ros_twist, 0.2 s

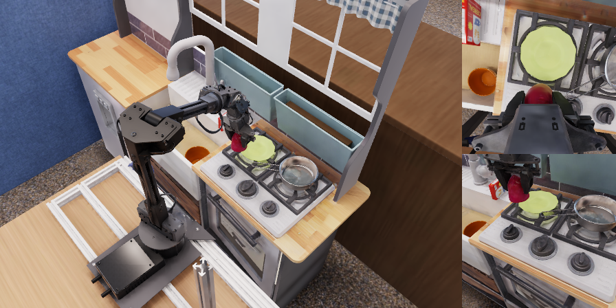R 284 69 104, 19 2 -98, 19 -98 2, 35. Camera -178 -424 825, 43 49 -76, 75 -66 0

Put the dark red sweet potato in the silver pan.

twist: {linear: {x: 0.058, y: -0.117, z: 0.002}, angular: {x: 0.00, y: -0.02, z: 0.06}}
gripper: {position: 0.028}
